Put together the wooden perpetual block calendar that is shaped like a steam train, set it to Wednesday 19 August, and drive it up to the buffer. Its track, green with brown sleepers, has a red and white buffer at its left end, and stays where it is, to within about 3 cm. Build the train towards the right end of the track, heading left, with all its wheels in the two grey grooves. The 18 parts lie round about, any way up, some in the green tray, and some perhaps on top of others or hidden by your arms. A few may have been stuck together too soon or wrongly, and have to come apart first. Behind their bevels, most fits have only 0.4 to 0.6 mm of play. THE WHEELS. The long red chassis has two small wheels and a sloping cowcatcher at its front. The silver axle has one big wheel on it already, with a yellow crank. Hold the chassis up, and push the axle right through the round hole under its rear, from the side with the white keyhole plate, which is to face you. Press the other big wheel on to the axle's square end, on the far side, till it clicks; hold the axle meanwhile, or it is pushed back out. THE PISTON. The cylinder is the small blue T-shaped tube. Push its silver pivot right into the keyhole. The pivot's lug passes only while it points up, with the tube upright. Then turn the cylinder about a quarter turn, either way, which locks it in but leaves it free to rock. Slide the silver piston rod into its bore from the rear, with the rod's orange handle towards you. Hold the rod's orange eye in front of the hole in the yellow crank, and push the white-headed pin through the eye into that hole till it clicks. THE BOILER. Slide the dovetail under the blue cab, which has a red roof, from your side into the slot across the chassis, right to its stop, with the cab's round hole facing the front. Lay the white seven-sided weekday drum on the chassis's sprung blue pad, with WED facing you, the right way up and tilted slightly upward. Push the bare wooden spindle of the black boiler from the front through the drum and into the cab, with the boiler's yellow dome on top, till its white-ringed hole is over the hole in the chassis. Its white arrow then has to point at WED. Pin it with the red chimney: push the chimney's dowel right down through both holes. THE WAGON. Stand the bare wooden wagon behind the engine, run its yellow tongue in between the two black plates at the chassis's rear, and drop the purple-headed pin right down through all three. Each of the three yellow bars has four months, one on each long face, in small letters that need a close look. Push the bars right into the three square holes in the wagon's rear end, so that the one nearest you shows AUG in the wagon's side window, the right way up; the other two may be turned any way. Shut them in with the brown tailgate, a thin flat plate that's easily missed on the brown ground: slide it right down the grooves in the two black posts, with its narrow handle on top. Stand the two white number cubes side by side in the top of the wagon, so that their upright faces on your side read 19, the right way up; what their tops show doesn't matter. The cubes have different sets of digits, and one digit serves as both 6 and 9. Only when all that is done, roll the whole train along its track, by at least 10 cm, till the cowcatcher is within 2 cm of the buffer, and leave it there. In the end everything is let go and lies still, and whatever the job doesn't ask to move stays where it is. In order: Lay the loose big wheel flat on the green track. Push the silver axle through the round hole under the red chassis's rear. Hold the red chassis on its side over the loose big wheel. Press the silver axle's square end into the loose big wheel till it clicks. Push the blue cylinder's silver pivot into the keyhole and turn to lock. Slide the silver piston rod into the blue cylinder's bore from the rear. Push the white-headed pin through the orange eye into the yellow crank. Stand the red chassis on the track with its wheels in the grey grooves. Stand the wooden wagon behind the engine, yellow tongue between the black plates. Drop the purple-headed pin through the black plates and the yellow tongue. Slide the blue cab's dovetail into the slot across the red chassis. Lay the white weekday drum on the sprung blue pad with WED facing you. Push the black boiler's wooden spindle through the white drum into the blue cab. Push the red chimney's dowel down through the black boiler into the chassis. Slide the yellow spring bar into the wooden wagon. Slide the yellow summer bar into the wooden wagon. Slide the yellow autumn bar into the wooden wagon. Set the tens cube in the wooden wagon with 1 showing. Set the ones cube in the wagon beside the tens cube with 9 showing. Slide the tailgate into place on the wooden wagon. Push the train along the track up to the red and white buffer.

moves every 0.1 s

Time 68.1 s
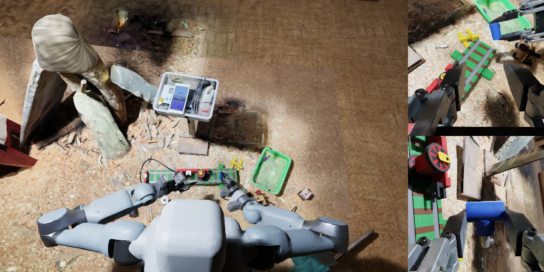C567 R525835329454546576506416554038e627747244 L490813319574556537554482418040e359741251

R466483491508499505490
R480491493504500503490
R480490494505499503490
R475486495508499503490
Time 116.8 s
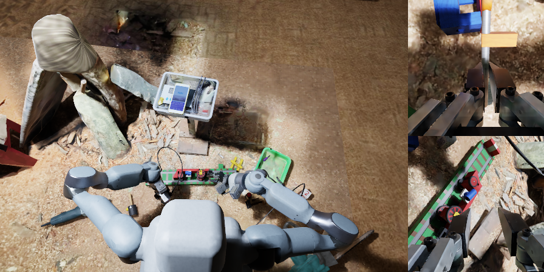C567 R508810317433571522449435556031e629741248 L450862291520589458424487436007e375735293

R504494507494489492500 L522481514491488500493
R501491511496492494500 L520484517494491500493
R503492513497492494500 L520484517494491500493
R503493508494489493500 L523481515491489499493e507507505
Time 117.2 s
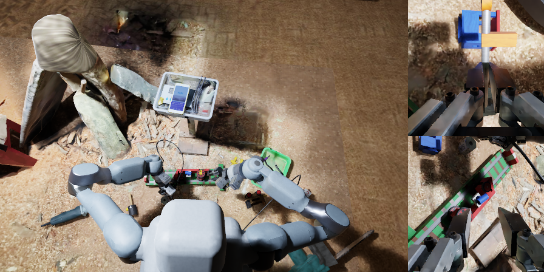C567 R509807319438579505435445552031e625746257 L459855296527583451435478427007e378735296

R502493510496492494500 L520484516494491499493e506507504
R501496509499497497500 L520485515493490500493
R501500503 L524481512490488500493
L521484514493491499493
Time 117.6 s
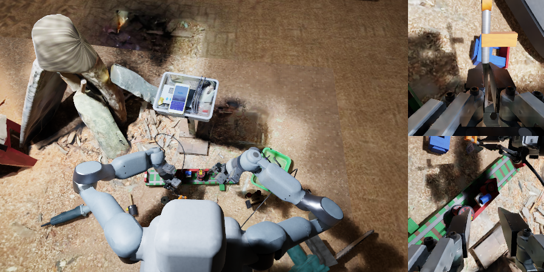C567 R509806321441581501430449550031e622748264 L468847302535577447446470421007e381737299

L519484514494491499493
L523481514491488500493
L520484513493491500493
L520484514493491500493
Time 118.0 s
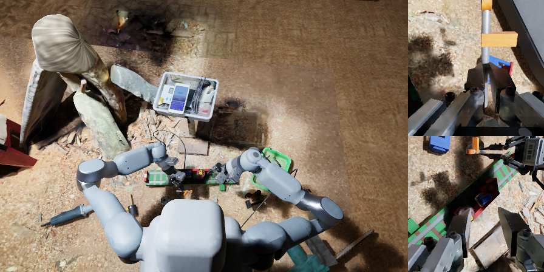C567 R509806321441581500430449550031e622748264 L476841307543571444458461418007e384738301

L524480514491488499493
L521483513493491499493
L520484512492491500493
L524481513490489500493
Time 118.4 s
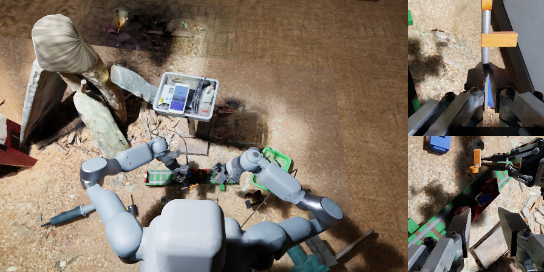C567 R509806321441581500430449550031e622748264 L484834313552563443471451418007e386740303

L520484512493491499493
L520484511493491499493
L521483511492490499493
L521484512493491499493
